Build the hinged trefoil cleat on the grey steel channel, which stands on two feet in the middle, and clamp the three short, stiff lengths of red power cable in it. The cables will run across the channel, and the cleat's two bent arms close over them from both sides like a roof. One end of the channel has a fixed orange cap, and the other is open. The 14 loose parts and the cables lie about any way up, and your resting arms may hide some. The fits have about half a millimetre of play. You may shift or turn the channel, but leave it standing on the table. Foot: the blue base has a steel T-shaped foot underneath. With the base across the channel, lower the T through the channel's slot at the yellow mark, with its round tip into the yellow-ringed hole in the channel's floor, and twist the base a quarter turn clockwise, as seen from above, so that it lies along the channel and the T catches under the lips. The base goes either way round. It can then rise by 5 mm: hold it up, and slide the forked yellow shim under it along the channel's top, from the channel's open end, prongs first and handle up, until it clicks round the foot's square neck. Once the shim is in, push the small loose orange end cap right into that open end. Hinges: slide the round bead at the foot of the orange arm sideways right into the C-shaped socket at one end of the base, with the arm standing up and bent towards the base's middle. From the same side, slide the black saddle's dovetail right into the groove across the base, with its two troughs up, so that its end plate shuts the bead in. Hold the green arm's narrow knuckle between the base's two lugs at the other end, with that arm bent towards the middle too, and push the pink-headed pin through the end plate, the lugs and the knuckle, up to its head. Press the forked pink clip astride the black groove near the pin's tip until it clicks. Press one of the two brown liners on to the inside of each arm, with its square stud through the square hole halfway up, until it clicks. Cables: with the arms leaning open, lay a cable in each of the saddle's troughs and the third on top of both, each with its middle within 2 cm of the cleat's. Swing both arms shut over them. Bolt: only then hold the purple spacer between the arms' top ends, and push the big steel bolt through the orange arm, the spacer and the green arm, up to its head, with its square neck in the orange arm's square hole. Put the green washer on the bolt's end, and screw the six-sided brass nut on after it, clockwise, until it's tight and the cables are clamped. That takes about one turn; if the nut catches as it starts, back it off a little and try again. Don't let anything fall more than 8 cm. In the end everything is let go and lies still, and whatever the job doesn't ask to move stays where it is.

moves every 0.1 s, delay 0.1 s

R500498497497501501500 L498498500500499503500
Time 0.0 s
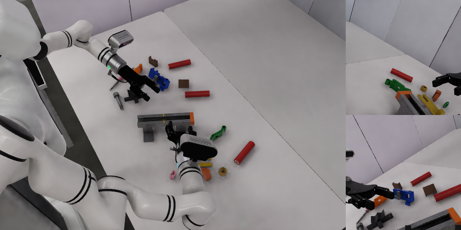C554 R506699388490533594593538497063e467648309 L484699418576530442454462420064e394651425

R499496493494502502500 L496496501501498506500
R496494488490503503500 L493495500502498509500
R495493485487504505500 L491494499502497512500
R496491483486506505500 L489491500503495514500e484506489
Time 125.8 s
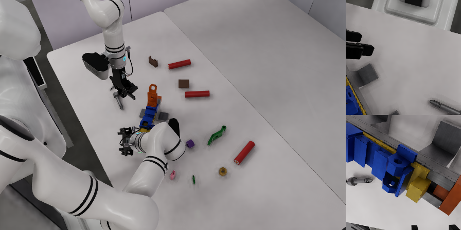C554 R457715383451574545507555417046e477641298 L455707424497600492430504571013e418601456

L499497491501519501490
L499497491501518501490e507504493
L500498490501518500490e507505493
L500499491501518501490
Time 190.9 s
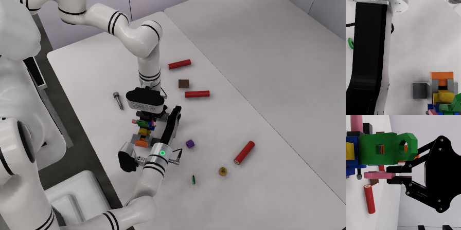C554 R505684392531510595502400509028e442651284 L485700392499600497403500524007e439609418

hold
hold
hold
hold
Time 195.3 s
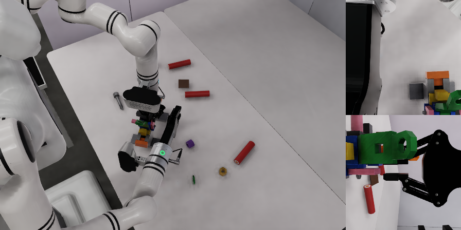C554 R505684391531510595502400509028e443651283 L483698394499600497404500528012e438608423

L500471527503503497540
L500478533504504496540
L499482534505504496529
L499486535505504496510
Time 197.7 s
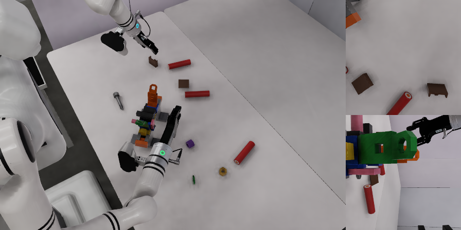C554 R505684391531510595502400509028e443651283 L479700476532589533425502566054e405609463

L498515514502502500500
L498508509
L499507504
L500509505501500499500
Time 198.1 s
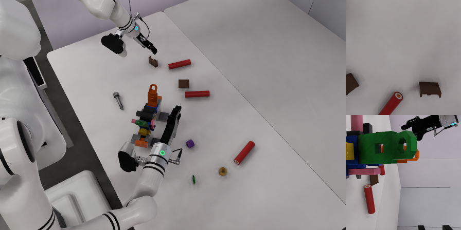C554 R505684391531510595502400509028e443651283 L479704480533588534426501568054e403612462

L499510505e496510498
L499509503501501500500
L499508503
L499507503
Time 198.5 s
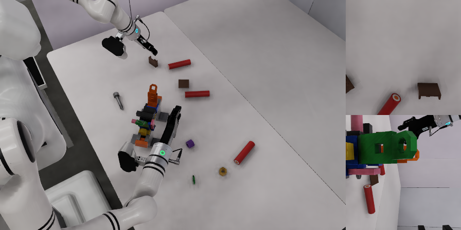C554 R505684391531510595502400509028e443651283 L478708482534587536427500568054e402615462

L499506503
L499506503501500499500
L500504502
L499502500
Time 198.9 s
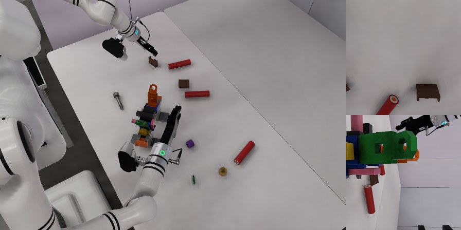C554 R505684391531510595502400509028e443651283 L478709484534587536427500568054e402616461

hold
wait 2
L501509501
L502518502
L502524502
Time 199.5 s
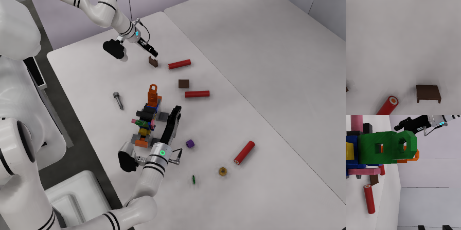C554 R505684391531510595502400509028e443651283 L479712484534586537427500568054e402618460

L504522502
L503518501
L504513501
L505510501
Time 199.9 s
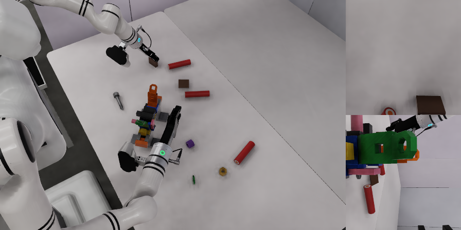C554 R505684391531510595502400509028e443651283 L480721486534587537427500568054e405622456

L505508501
L504507500
L503506500
L503505501500501499492
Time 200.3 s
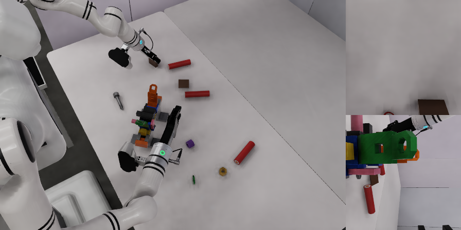C554 R505684391531510595502400509028e443651283 L481724487534587537427500568054e407624454

L503505501500501499492
L501506502500500500495
L501504500500500501493
L502501499500500500494
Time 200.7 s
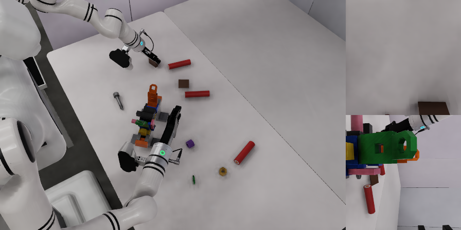C554 R505684391531510595502400509028e443651283 L481725488535586537427500569044e408625453

L502500499500500500485
L500500500500500500488
L500500499500500500489
L500500499500500500489
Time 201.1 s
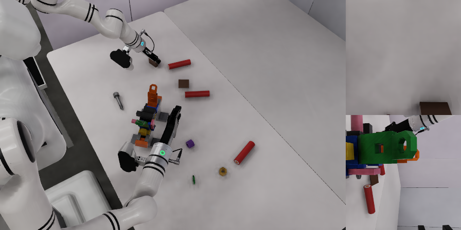C554 R505684391531510595502400509028e443651283 L482725487535586537427500569041e408625453

L500500500500500500489
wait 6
R498500503498498501500 L499492500
R496499505497496501500 L499483499
R495496508495493500500 L493476498501504502490
